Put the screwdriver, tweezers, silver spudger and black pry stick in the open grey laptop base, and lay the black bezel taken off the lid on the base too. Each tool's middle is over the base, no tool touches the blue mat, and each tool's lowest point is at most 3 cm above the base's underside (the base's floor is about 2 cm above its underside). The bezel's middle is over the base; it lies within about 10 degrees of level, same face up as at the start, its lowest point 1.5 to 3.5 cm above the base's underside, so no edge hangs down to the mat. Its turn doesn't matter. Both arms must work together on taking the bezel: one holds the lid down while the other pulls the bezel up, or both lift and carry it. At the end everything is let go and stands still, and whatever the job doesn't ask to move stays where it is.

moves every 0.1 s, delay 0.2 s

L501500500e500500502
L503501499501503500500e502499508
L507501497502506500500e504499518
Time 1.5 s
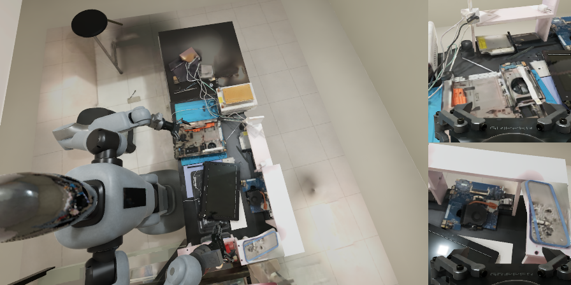C573 R516716210555581518531500405102e438642114 L464757343580559491491498400102e318706321

L510503496504509499500e507498526
L513503495505512499500e510496534
L514505494505514500500e514494541
L516505494506516500500e519492547
L517507493508519500500e523489550
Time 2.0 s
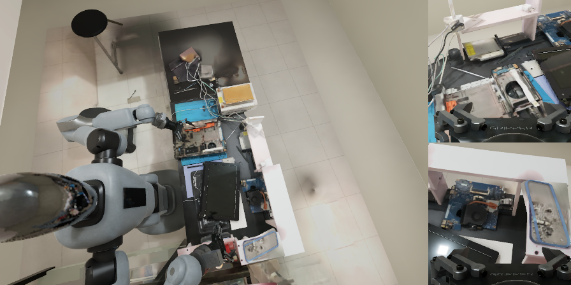C573 R516716210555581518531500405102e438642114 L468757341579559484478504403102e320705330

L517508494509521500500e529486553
L517509494509522501500e534482554
L516510495511523501500e540478554
L516510496512524502500e546474552
L515510497513525503500e552470549
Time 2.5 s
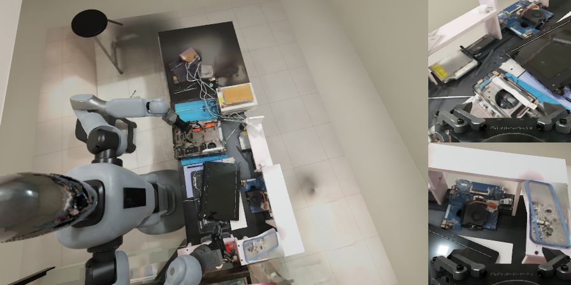C573 R516716210555581518531500405102e438642114 L478760336569563464441519421102e337697360

L515509501514526503500e556467544
L513509504514526503500e559463537
L514508508515525504500e561460531
L513507511516525505500e564458524
L515503515517525504500e564456516
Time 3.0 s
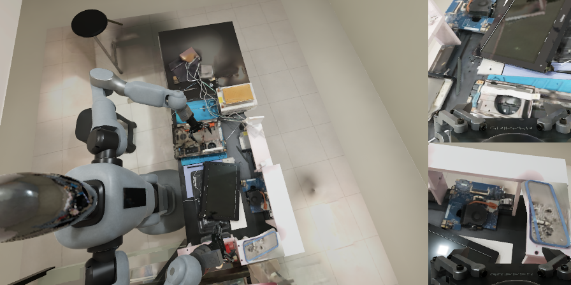C573 R516716210555581518531500405102e438642114 L485763334548574453414530459102e362682381

L515501518518524504500e563456508
L517497518518523505500e562457501
L517493522518522505500e558457495
L519491522517521504500e554460489
L520489522517518504500e549462485
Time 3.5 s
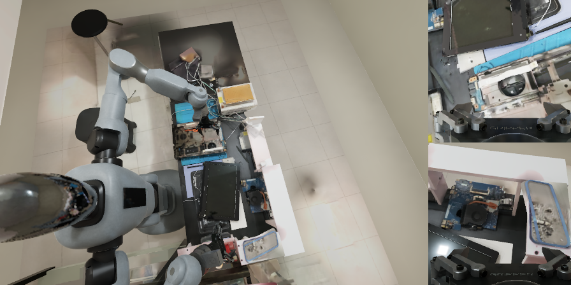C573 R516716210555581518531500405102e438642114 L493763340519592464405526517102e398657388

L520486521516516504500e545466482
L519484519515515504500e539470480
L518485517513513503500e533474480
L517486514511511502500e527478482
L513487512510508502500e521483484
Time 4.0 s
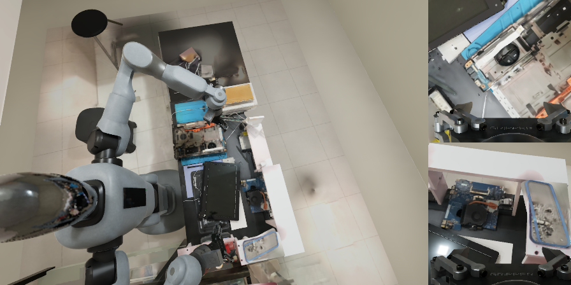C573 R516716210555581518531500405102e438642114 L502757349504599488415510552102e421640380

L510490509507505502500e515488488
L506494506504503501500e508494493
L502498504e502498498
L499500502
L499501502
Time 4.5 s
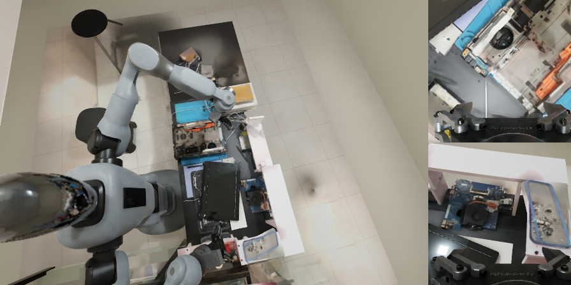C573 R516716210555581518531500405102e438642114 L508752353501600500421501562102e430633373

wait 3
L506510502500500500460
L512519503500500500460
L518525503500500500460
L522527504500500499460
L522528504500500500460
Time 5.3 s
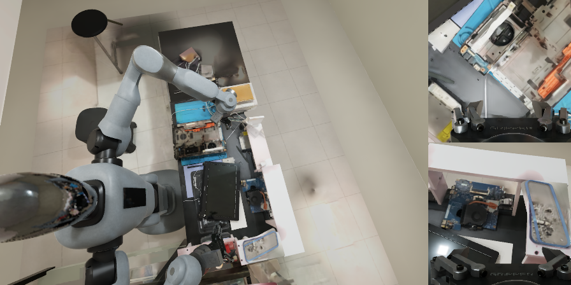C573 R516716210555581518531500405102e438642114 L510757354500600500422500562067e434635371

L522528505501500500472
L524528504500500499487
L523528504
L514516504
L511515503
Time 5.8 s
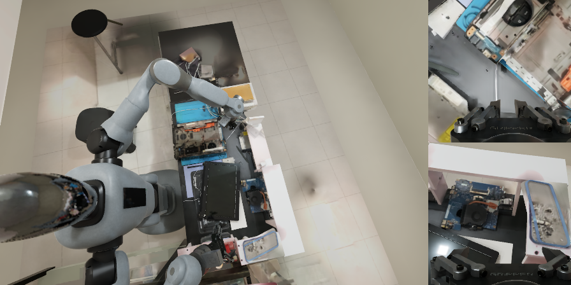C573 R516716210555581518531500405102e438642114 L520772356500600500422500563021e447643366

L512518501
L509521501
L509516501
L508512501
L506509500
